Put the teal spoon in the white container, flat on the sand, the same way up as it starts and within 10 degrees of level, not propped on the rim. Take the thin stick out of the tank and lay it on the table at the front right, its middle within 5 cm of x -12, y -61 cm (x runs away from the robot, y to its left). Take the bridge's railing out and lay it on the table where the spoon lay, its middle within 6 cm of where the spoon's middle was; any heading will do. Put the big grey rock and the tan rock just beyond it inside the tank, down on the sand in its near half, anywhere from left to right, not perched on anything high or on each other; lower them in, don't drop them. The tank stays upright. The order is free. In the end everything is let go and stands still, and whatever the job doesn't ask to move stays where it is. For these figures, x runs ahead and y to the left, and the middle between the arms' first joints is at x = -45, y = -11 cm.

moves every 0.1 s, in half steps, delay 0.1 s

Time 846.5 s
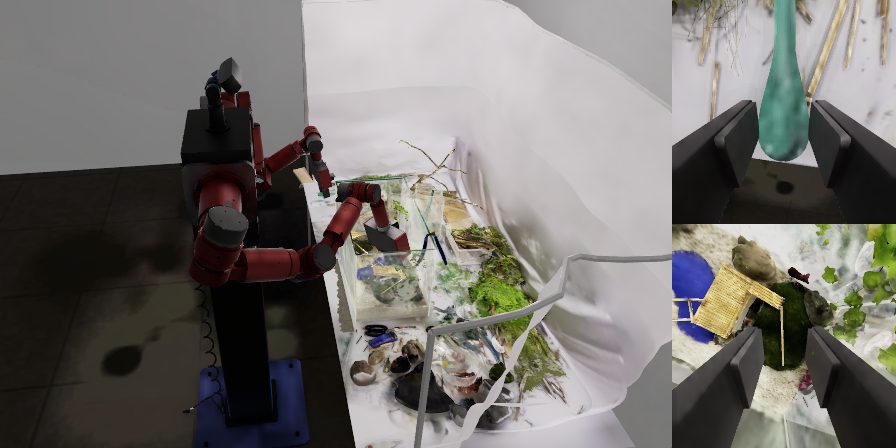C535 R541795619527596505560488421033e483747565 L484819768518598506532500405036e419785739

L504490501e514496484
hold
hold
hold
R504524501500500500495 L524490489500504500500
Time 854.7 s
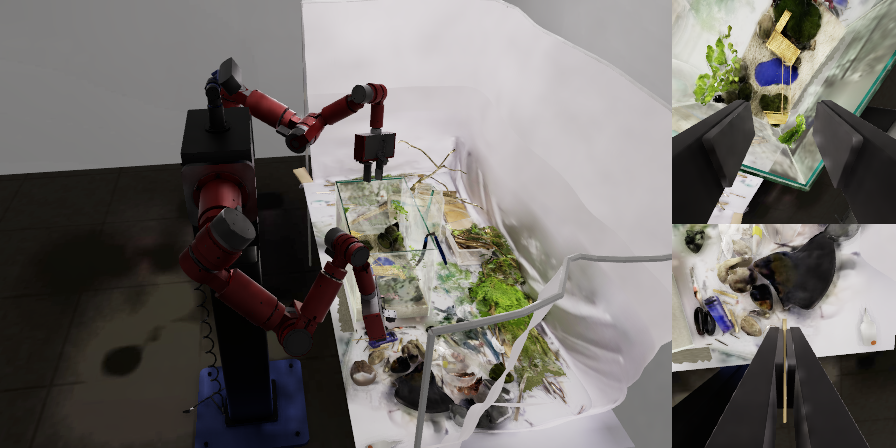C535 R524790529522598501500501400001e468772515 L526753680495595470426476437044e474720716

R483602421499520520500 Le504498515
R485610445500514514500 L501500504
R490618466501508508500
R490600484499502506500e457510476
R491580495e469504478
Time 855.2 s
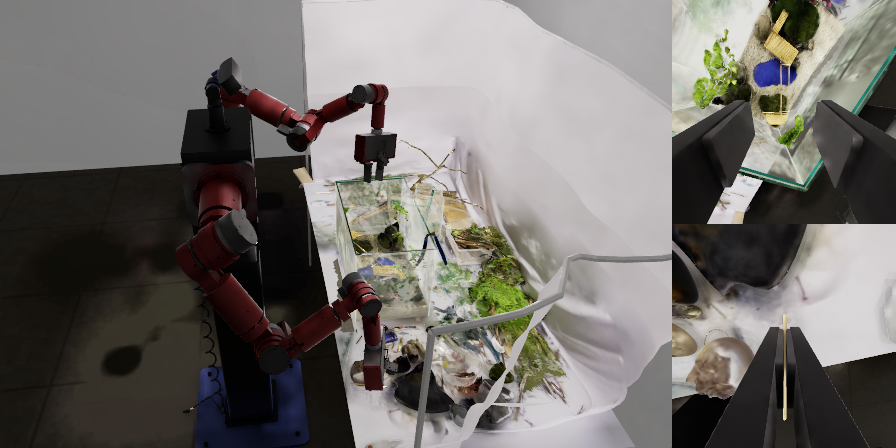C535 R522818515510599500488501401001e455776506 L526752679495595470425476438044e474718717

R493560493
R494546497
R496524499500500500515 Le502502512
R496506501500500500515 Le502502512
R500500502500500500505e503490480 L501502504
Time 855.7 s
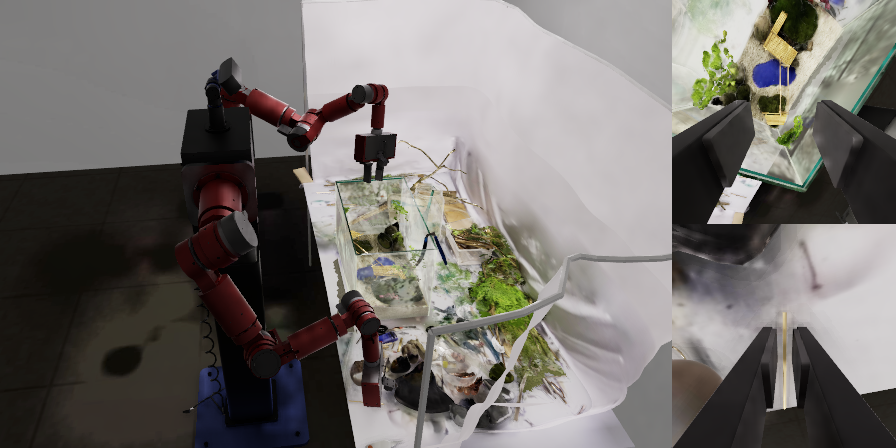C535 R521830514510600499487500401011e451777503 L526752678494595470425476438044e475718718

Re503488478
R499478494
R500460498
R504446501
R502436500
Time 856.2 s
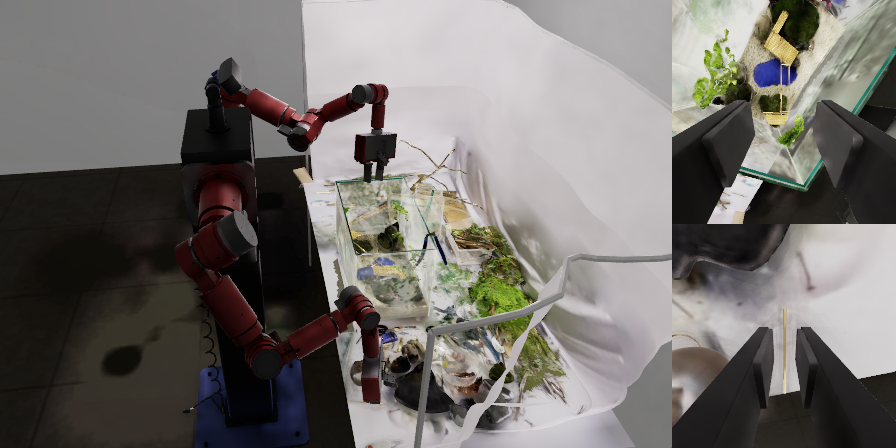C535 R521824514509600499488500401017e452775501 L526752679495595470425476438044e475718718

R502440500
R504448501
R504472503e514486486
R504492503e506490487
R500500498
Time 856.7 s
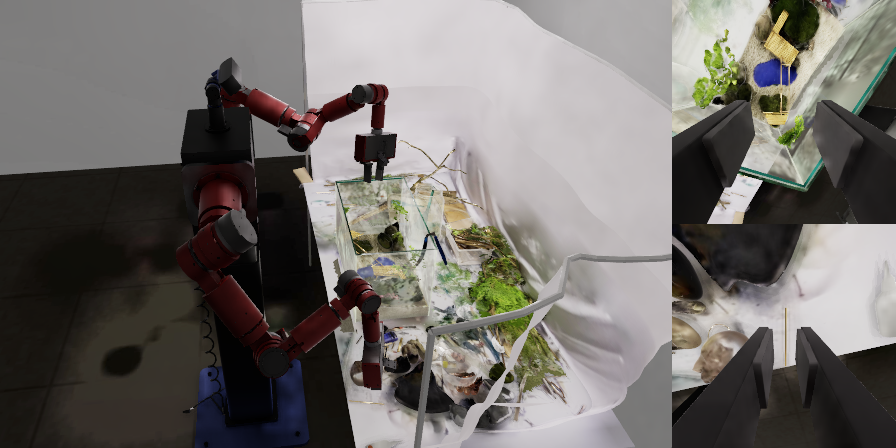C535 R521812514510600499488500401017e457772499 L526752679495595470425476438044e475718719

hold
hold
R492500511504508503509 L499522492
R487500520508514503509 L498544484
R481498534512520502519 L493572475
